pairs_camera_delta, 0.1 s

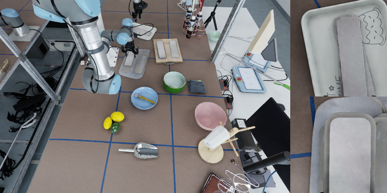R -124 -347 1367, 0 56 83, 98 16 -11, 75. L -75 -786 1612, 0 57 82, -56 68 -47, 68. Camera 1007, 0 -56 -83

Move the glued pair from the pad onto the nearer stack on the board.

R: position x=+84 y=-38 z=+13 rotation rx=-0.1 ry=-3.4 rz=-5.0 grip=-2 | L: position x=+0 y=+0 z=+0 rotation rx=+0.0 ry=-0.1 rz=+0.0 grip=-1
